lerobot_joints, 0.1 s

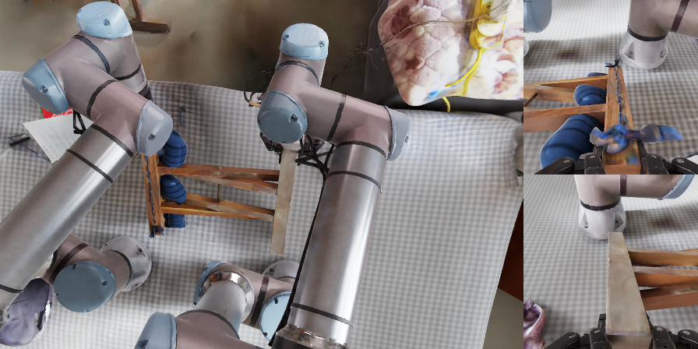R joints 79 -84 107 -78 -97 -7, 350 -190 171, -58 -1 -82, 0 100 -2, 36. L joints 65 -84 106 -79 -105 -20, 346 138 184, -58 -2 -82, -1 100 -1, 34. Camera 324 -178 995, -2 6 -100, 13 -99 -6
{"right_j1.pos": 79.5, "right_j2.pos": -83.7, "right_j3.pos": 106.9, "right_j4.pos": -78.1, "right_j5.pos": -96.6, "right_j6.pos": -7.4, "right_grip.pos": 41, "left_j1.pos": 64.7, "left_j2.pos": -84.1, "left_j3.pos": 106.3, "left_j4.pos": -79.4, "left_j5.pos": -105.1, "left_j6.pos": -20.3, "left_grip.pos": 39}

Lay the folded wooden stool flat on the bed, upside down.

{"right_j1.pos": 79.9, "right_j2.pos": -78.2, "right_j3.pos": 105.1, "right_j4.pos": -77.7, "right_j5.pos": -96.9, "right_j6.pos": -6.7, "right_grip.pos": 16, "left_j1.pos": 65.9, "left_j2.pos": -78.5, "left_j3.pos": 104.2, "left_j4.pos": -78.6, "left_j5.pos": -105.8, "left_j6.pos": -18.3, "left_grip.pos": 16}
